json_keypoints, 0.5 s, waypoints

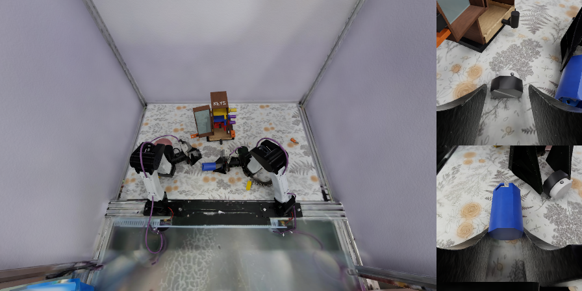R 238 41 18, -5 99 -14, 100 5 0, 46. L 323 147 31, 52 -84 -17, -85 -53 1, 65. Camera -173 -1 957, 51 2 -86, 1 -100 -2
{"right": {"points": [243.9, -77.5, 34.6, 205.3, 39.7, 18.4, 271.1, 42.8, 18.3]}, "left": {"points": [260.6, 247.7, 51.5, 286.6, 124.6, 31.2, 359.2, 169.8, 30.4]}}

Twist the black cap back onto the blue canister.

{"right": {"points": [239.8, -85.3, 86.0, 221.6, 33.2, 75.2, 241.4, 34.8, 77.0]}, "left": {"points": [261.5, 247.6, 50.9, 315.0, 141.6, 30.3, 332.6, 152.6, 30.1]}}
